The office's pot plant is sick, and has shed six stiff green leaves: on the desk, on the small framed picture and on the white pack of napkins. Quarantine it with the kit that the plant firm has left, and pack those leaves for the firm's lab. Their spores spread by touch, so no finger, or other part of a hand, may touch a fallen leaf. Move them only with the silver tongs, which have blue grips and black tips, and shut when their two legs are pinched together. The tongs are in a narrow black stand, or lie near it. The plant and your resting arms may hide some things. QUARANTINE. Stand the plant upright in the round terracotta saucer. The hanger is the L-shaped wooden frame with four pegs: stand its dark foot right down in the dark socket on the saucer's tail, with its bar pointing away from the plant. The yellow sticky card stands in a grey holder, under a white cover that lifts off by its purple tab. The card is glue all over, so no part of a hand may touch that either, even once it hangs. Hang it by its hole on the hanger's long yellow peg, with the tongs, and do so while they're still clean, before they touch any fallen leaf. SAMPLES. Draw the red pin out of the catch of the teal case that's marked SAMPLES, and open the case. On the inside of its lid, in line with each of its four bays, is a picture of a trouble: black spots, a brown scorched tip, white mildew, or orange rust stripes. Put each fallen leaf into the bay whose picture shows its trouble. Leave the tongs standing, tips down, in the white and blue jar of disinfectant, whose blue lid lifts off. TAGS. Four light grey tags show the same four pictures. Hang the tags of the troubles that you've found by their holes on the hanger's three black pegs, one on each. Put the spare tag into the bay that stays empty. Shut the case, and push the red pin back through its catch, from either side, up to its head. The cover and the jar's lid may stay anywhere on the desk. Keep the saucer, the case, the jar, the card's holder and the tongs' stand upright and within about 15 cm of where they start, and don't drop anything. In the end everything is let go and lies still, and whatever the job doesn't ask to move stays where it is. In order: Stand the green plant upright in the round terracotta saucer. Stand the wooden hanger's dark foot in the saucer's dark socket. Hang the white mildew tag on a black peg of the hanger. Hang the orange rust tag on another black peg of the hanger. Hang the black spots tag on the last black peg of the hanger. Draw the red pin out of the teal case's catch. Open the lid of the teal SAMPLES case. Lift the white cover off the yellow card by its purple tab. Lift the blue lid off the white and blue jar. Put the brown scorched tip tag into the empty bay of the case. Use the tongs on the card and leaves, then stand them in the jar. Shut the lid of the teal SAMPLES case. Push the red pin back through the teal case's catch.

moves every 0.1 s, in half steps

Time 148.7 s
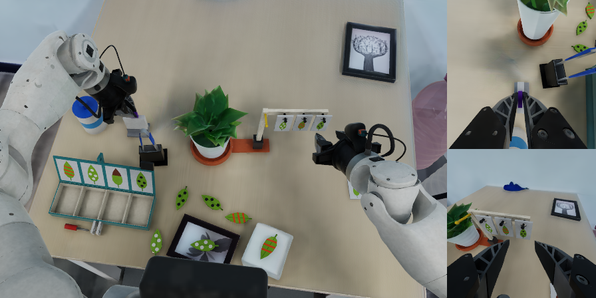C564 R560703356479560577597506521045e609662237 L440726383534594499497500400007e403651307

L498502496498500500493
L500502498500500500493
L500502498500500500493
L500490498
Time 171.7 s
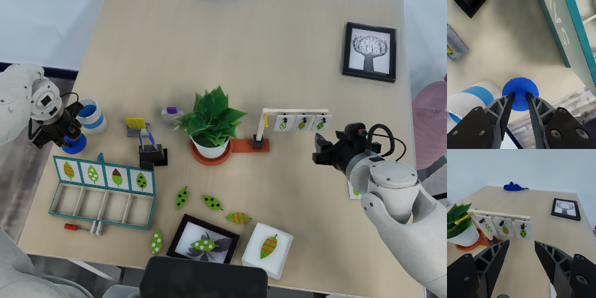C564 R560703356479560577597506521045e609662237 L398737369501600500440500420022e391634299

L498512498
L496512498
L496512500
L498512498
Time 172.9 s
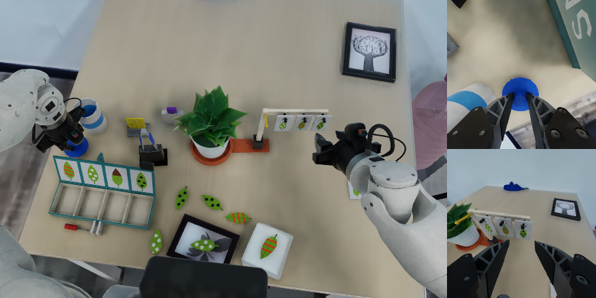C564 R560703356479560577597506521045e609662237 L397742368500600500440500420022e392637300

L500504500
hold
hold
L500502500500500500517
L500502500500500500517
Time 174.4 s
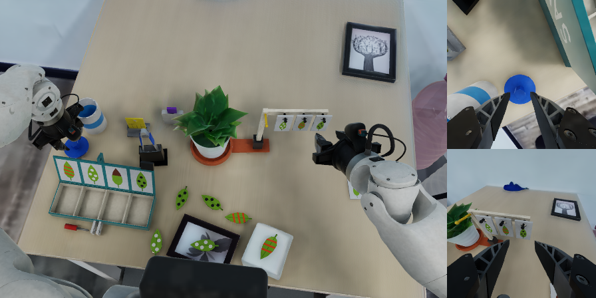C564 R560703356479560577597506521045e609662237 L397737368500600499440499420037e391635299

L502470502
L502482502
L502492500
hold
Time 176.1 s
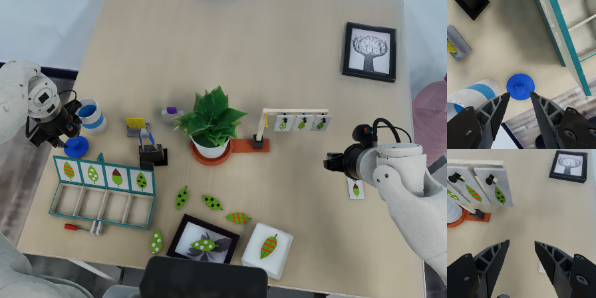C564 R571719348486587548599509513046e609662245 L397734368500600500440500420037e390634298

R544528492469506493505
R546528494469506493500
R550522496471508490500
R555510505475508488500
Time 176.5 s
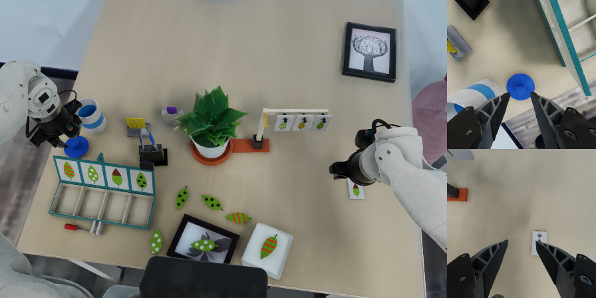C564 R578731341492597522600507507050e610653256 L397734368500600500440500420037e390634298

R549506510477508490500
R532490519489506493500
R522488522494502495500
R518510502486502495500
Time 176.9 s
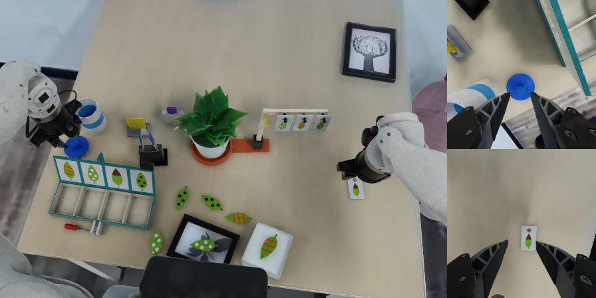C564 R585734340497600509600503502050e609644265 L397734368500600500440500420037e390634298

R522508504485504493500
R513498513492502495500
R507498509
R502502506498500500500
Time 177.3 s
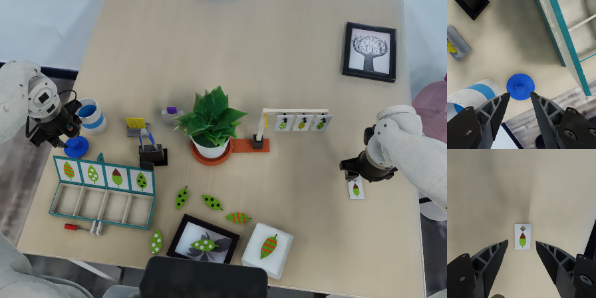C564 R587736340500600503600500501050e607640271 L397734368500600500440500420037e390634298

R502510502e493484517
R502510502e492482519
R503502508500498498500
R503504508
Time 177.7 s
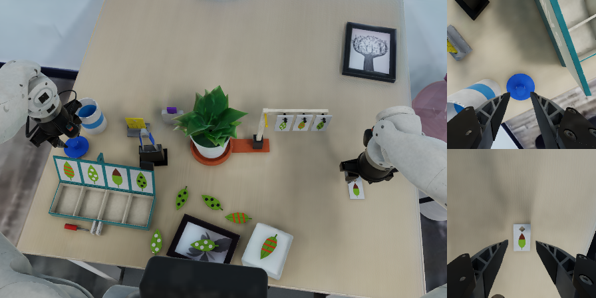C564 R588738340499600501600501501050e606637273 L397734368500600500440500420037e390634298

R502510500498500498500
R502510498
R500506500e493486513
Re495486510
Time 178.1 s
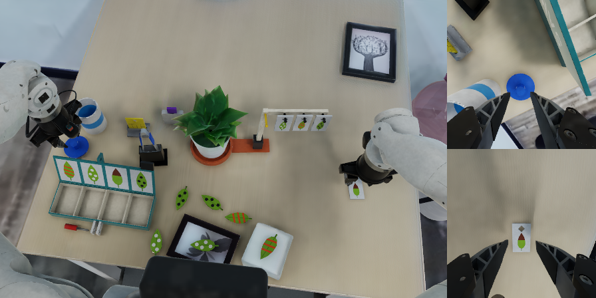C564 R588740339500600499600500500050e605637275 L397734368500600500440500420037e390634298

R501494506
R499494506
hold
hold
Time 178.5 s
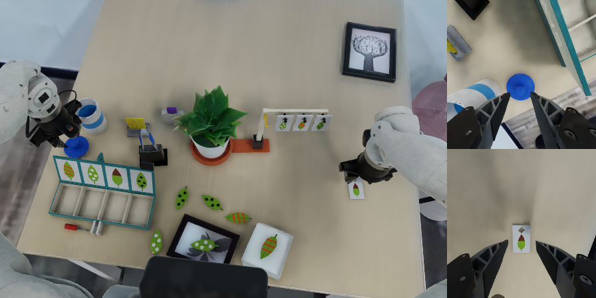C564 R588739340500600500600500501050e605636275 L397734368500600500440500420037e390634298

hold
hold
hold
R498512500
R498524500
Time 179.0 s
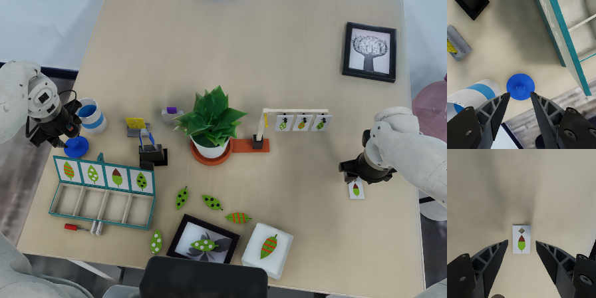C564 R588740340500600501600500500050e605636276 L397734368500600500440500420037e390634298

R500528498
R502526496
R502520498e489490517
R500516498e488484519
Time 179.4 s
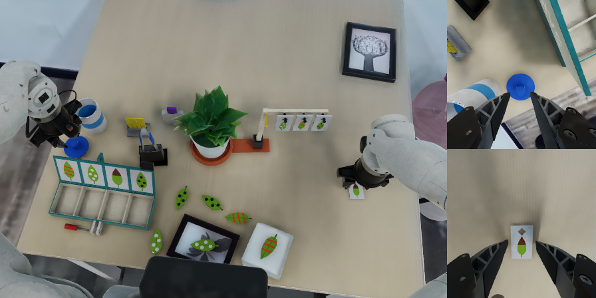C564 R588746339500600499600500500050e603637277 L397734368500600500440500420037e390634298

R501504508
R499502510
R502504502
R500504500
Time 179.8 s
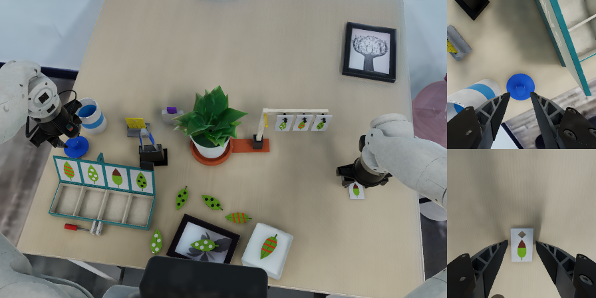C564 R588746340500600500600500501050e602636279 L397734368500600500440500420037e390634298

R500504500500500500494e493488511
R500502500500500500494e493486511
R502498502500498498488
R502500502500500500488
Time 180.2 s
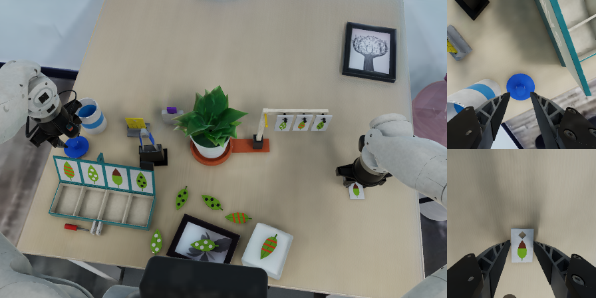C564 R588746340500600500600500501039e602634280 L397734368500600500440500420037e390634298

R502502498500500500488
R502502498500500500488
R502502498500500500494
R502502498500500500494
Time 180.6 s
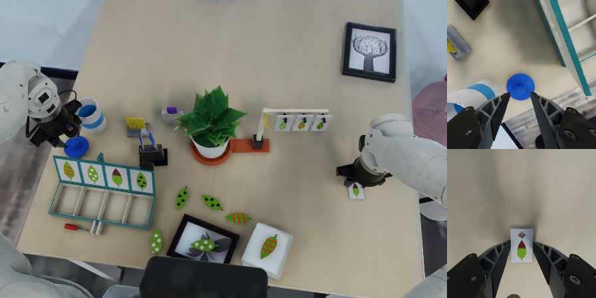C564 R588746340500600500600500501037e602634280 L397734368500600500440500420037e390634298

R502488498500500500494
R502476498498500500504
R500466504
R499464508
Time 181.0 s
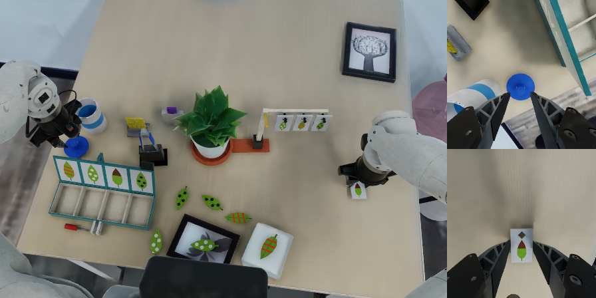C564 R588742339500600499600500501038e602632279 L397734368500600500440500420037e390634298

R499476506e498476500
R499488506e496482504
R497492508
R495494506
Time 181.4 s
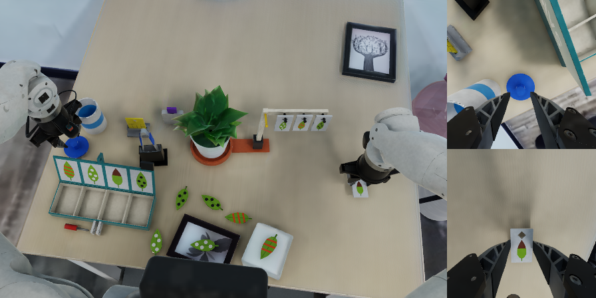C564 R588741339500600499600500501038e602630279 L397734368500600500440500420037e390634298

R496496504
R496496504
R498498504
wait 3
R500476502506500498500
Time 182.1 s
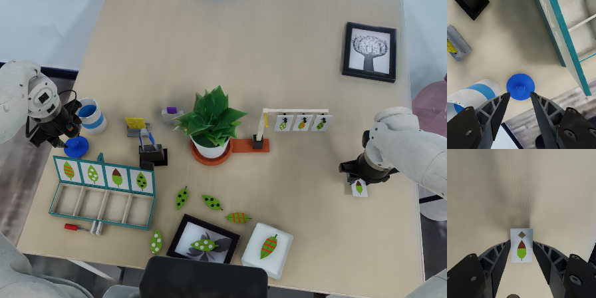C564 R588740340500600500600500501038e603629278 L397734368500600500440500420037e390634298

R500452502508500497500
R500436500510500499500
R504432502512502499500
R502430500512502501500
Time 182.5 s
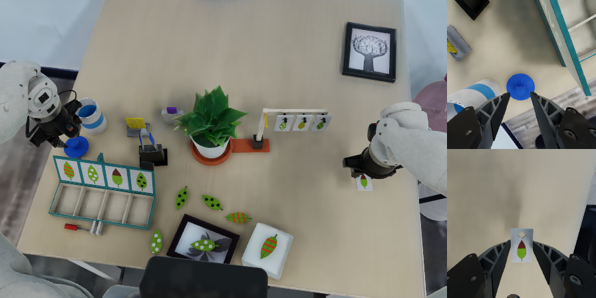C564 R588728340501600507600499501038e606625272 L397734368500600500440500420037e390634298

R502430502512500501500e513464459
R502430502512500499500e511464461
R503422508514500499500
R501424506514500499500
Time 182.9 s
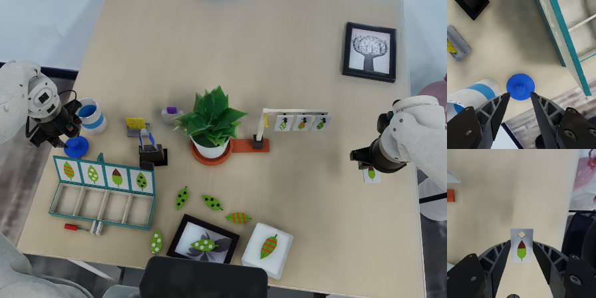C564 R588714340502599515600498501038e609619263 L397734368500600500440500420037e390634298

R502430502512502499500
R500430502512502501500
R500430502512500499500
R500430502512500499500e505482463
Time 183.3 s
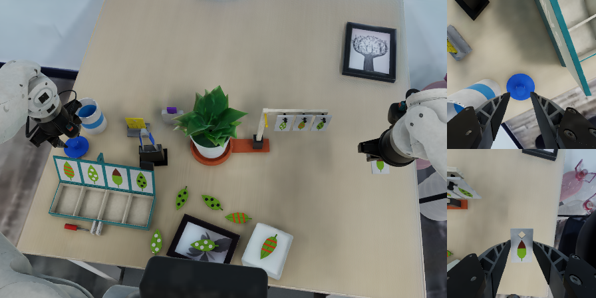C564 R588701340503597522600497500038e611618255 L397734368500600500440500420037e390634298

R500428502512500501500e503482466
R501422506514500499500
R501424506514500499500
R500434502512500499500
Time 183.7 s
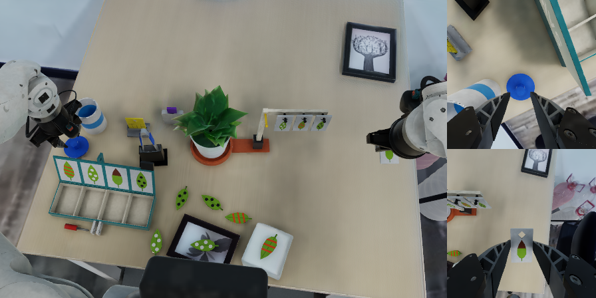C564 R588686341504595530600496500038e611616249 L397734368500600500440500420037e390634298

R502438502512500499500
R500464502506500499500
R500488502e498490494
hold
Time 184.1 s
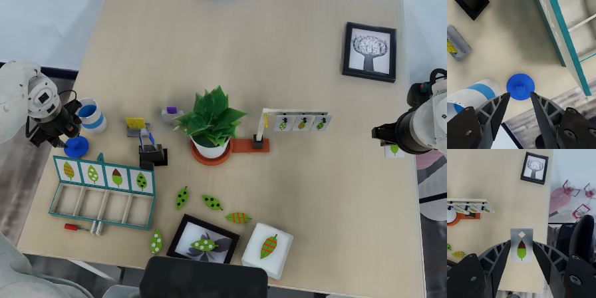C564 R588681341504594534600496500038e611615247 L397734368500600500440500420037e390634298

hold
hold
R500498502e500500500
R499490514504498500500e498494504
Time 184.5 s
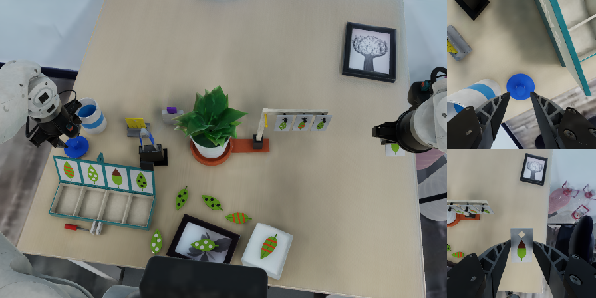C564 R588680342504594534600495500038e611614247 L397734368500600500440500420037e390634298

R496482528510496497500e495486510
R494470545514496495500e489476517
R487458557517494493500e484468525
R478448572521490490500e481462534
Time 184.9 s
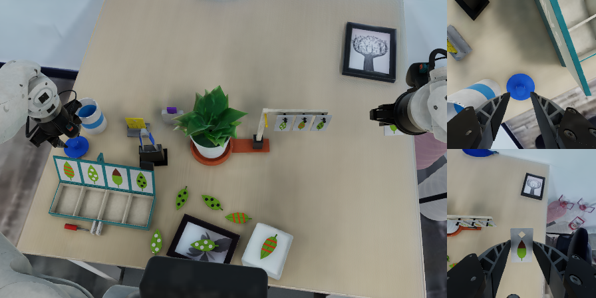C564 R586672352506589546600492503038e609610251 L397734368500600500440500420037e390634298

R463442583523484490500e475456540
R446434593525478488500e468452547
R426428597527470488500e462452549
R402422597529462488500e454452554
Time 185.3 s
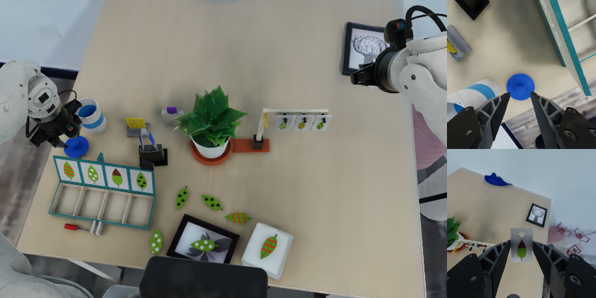C564 R573657372501577564597483518038e602601260 L397734368500600500440500420037e390634298

R375422593529456486500e449454558
R345426585529448484500e439456563
R317440570525440482500e431460566
R295456545520432480500e423464567
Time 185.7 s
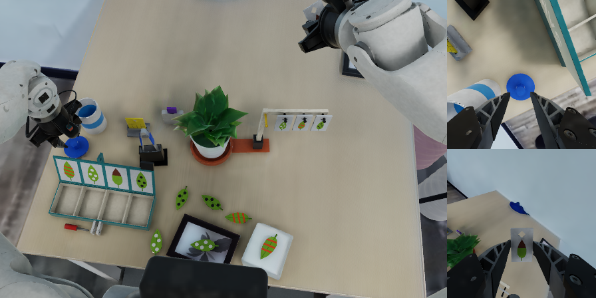C564 R540641388480563575580467549038e590593272 L397734368500600500440500420037e390634298

R275472519516424479500e417470567
R268494489512420475500e413478565
R268516461508418471500e407486564
R276538433501416468500e403492560
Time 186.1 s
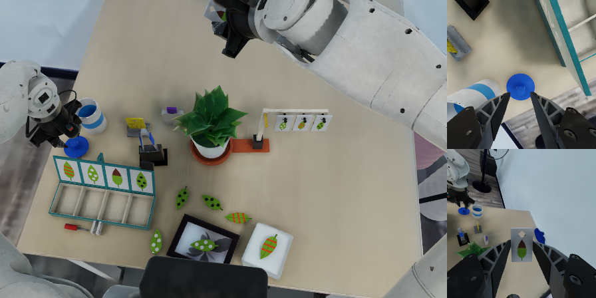C564 R493639384450563560533450580038e573589284 L397734368500600500440500420037e390634298

R292558407499416466500e400500557
R316574387499418462500e400506551
R345586375496418458500e399512543
R375590372494422456500e401518536
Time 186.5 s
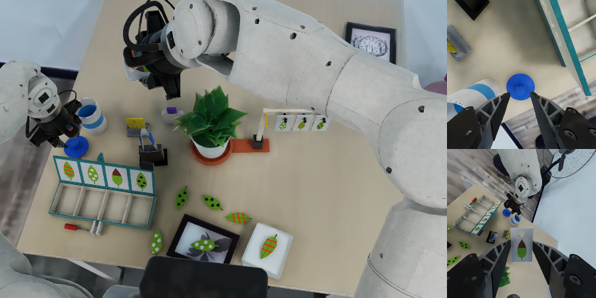C564 R459652361444579525468451581037e554590294 L397734368500600500440500420037e390634298

R405592375496428456500e404522530
R428588380496430456500e408526524
R451580392498436456500e413528517
R468572406500444458500e419528511
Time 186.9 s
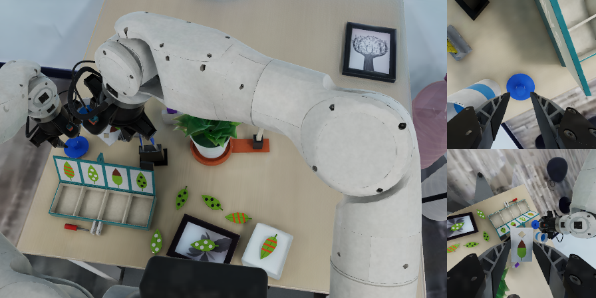C564 R447668339466594502421470554037e536595298 L397734368500600500440500420037e390634298

R481562419503448462500e426526506
R489552435503454466500e434526504
R494542448503462468500e442526501
R497532460504468474500e450522498
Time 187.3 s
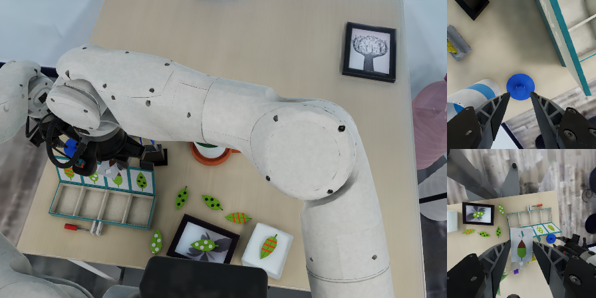C564 R445677327490599497404491526037e524600299 L397734368500600500440500420037e390634298

R497524470504476480500e462516497
R500516482505484484500e474512496
R499510488501490490500e484508497
R499506494e494504499
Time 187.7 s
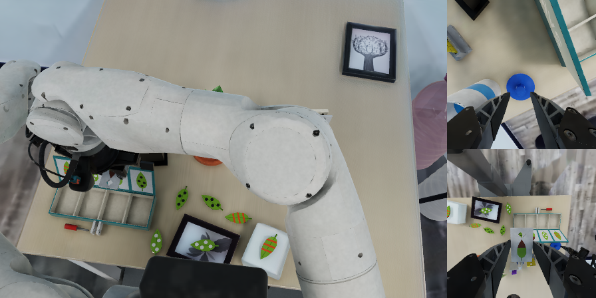C564 R445680323499600499401500516037e519602298 L397734368500600500440500420037e390634298

hold
hold
hold
hold
Re502498500
Re502500500
Re502500500
Re502500500
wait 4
R492522501501500506500
R486544501501500510500
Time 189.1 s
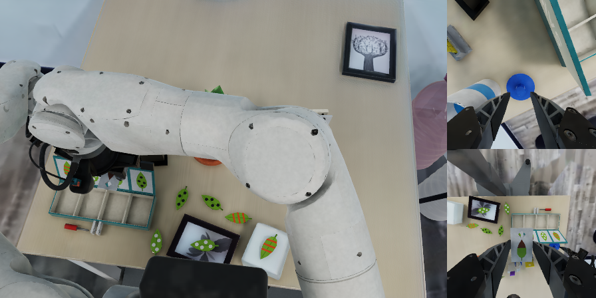C564 R444683323497600500401497515037e519603299 L397734368500600500440500420037e390634298

R488560503499500512500
R486564503499500512500
R486566501499500512500
R484566499499500514500
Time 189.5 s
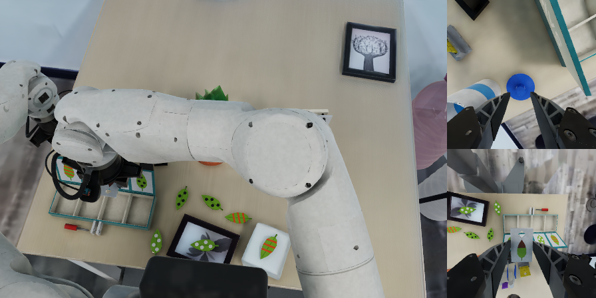C564 R440696324487599500402487514037e521609302 L397734368500600500440500420037e390634298

R486566501499500514500
R486568501499500512500e512554523
R484566501499502512500e512560523
R482568496497502514500
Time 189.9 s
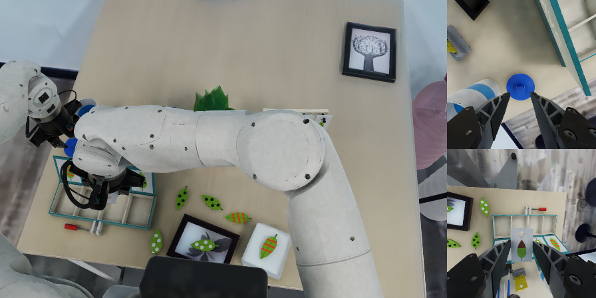C564 R437707325479598501403479514037e522617306 L397734368500600500440500420037e390634298

R484570497497500514500
R484568499499500514500
R484566501499500512500
R486566501499500512500e507566509
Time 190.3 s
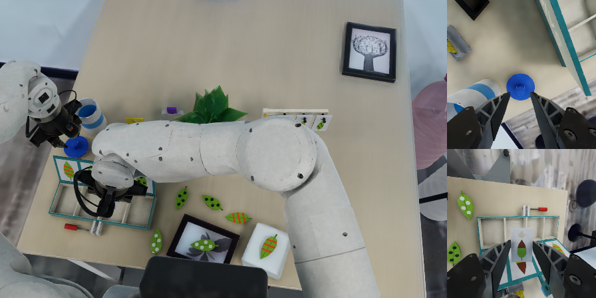C564 R433722326468595502406468513037e523627308 L397734368500600500440500420037e390634298

R484562497499500508500e502568506
R484556495495502506500
R488534497
R490528497
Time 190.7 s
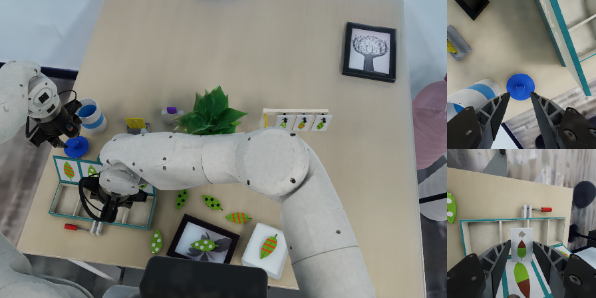C564 R430731326465594500407465514037e522637308 L397734368500600500440500420037e390634298

R488528501
R492524499e498536496
R494520499e502536498
R496522498
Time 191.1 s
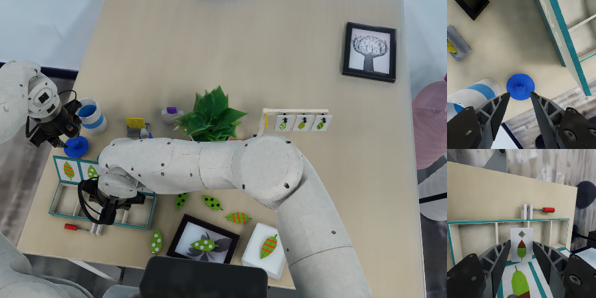C564 R429735326465594501407465514037e521642307 L397734368500600500440500420037e390634298

R500520500
R498514498
R498510500
R500512502e506526498
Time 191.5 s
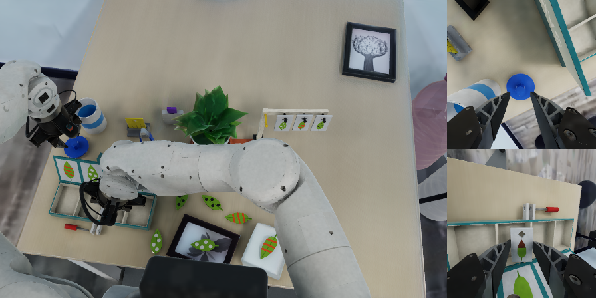C564 R428738326465594501407465513037e520644307 L397734368500600500440500420037e390634298

R500512500e508530497
R500516498
R502510502
R500504502
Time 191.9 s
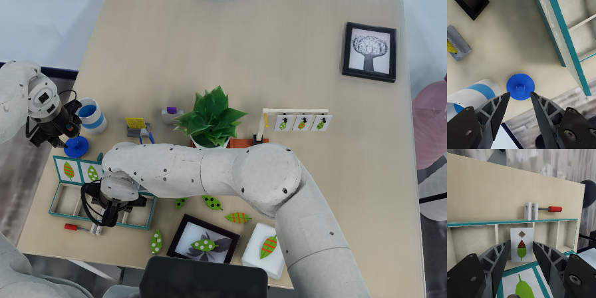C564 R428740326465594500407465514037e521648306 L397734368500600500440500420037e390634298

hold
hold
hold
R500500502500500500514
R500500500500500500506
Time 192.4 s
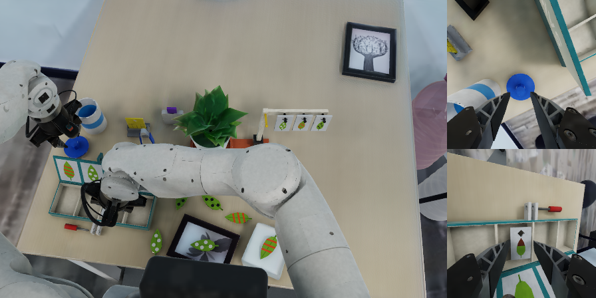C564 R428740326465594500407465514044e521648306 L397734368500600500440500420037e390634298

hold
hold
hold
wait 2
R504482500
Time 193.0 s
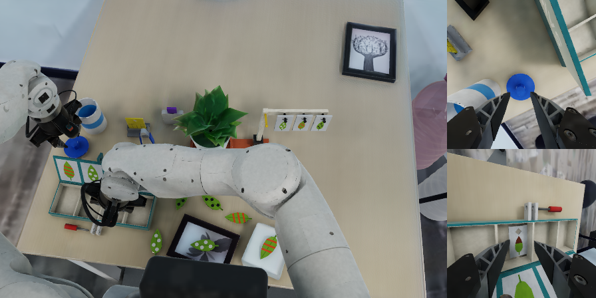C564 R428739325465594500407465514044e521647307 L397734368500600500440500420037e390634298

R508464499
R512456505
R515456507
R511472507
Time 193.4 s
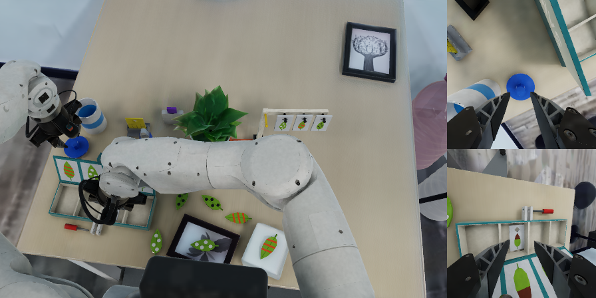C564 R430732325465594500407465514044e524644308 L397734368500600500440500420037e390634298

R505488508e512504503
R502498504e508510501
hold
hold
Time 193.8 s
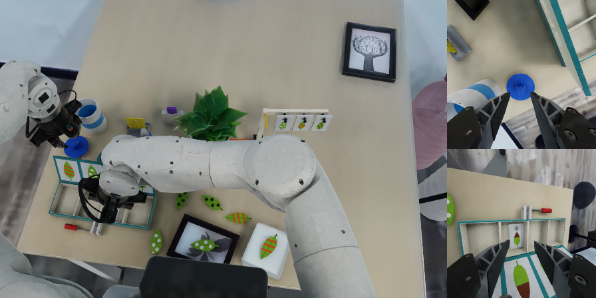C564 R430731325465594500407465514044e525644308 L397734368500600500440500420037e390634298

R502500502
hold
hold
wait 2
R512498499
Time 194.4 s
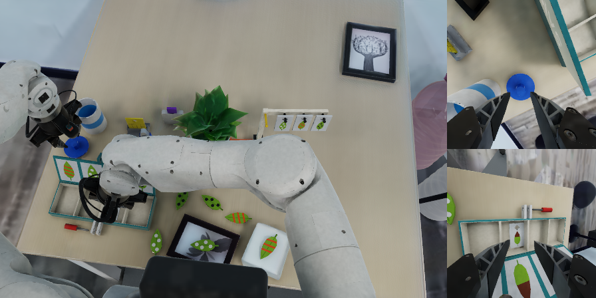C564 R430731325465594500407465514044e525644308 L397734368500600500440500420037e390634298

R524496498502500500500
R530494501504500500500
R530492501504498498500
R520496502
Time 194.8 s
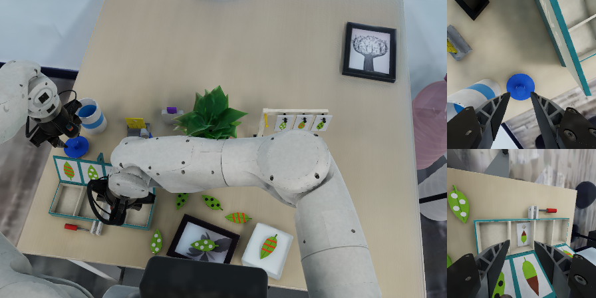C564 R436730324465594501407466513044e531642310 L397734368500600500440500420037e390634298

R520496504
R526496500502500500500e528502504
R532494501504500500500e533500505
R532494497502498498500
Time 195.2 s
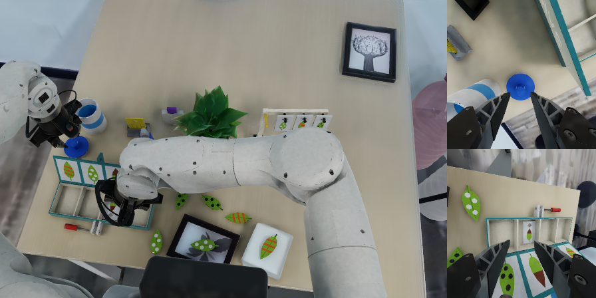C564 R441729324466594503407466512044e536642310 L397734368500600500440500420037e390634298

R528494502
R528494502
R530494499504500498500
R530494501
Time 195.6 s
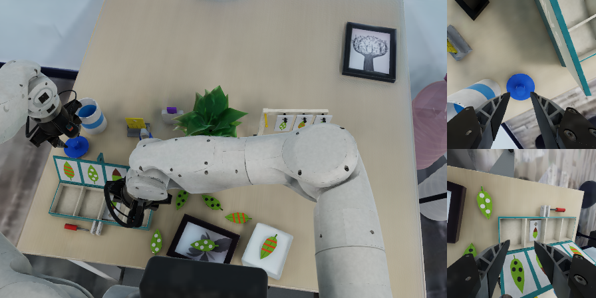C564 R446728324467594504406467510044e541640311 L397734368500600500440500420037e390634298

R530494501502498500500
R528496502
R528494502502498498500
R530494499
